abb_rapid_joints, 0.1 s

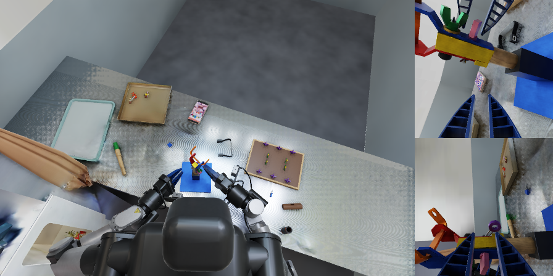R joints 11 -24 14 -115 -109 30 -93, 367 -38 165, 68 73 -1, -2 1 -100, 27. L joints 3 57 -43 -131 -54 21 73, 352 80 138, 78 -58 -22, -39 -19 -90, 17. Camera 30 -36 1193, 43 -1 -90, 1 -100 2
T_ROB_R: MoveAbsJ [11.0,-23.5,14.4,-114.7,-109.2,30.3,-92.5], vmax, fine, tool0;
T_ROB_R: g_MoveTo 27.1;
T_ROB_L: MoveAbsJ [3.0,57.0,-43.2,-130.7,-54.1,21.1,73.1], vmax, fine, tool0;
T_ROB_L: g_MoveTo 17.4;

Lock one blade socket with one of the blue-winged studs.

T_ROB_R: g_MoveTo 25.8;
T_ROB_L: MoveAbsJ [-8.2,63.9,-46.9,-130.7,-31.5,28.4,71.7], vmax, fine, tool0;
T_ROB_L: g_MoveTo 24.3;
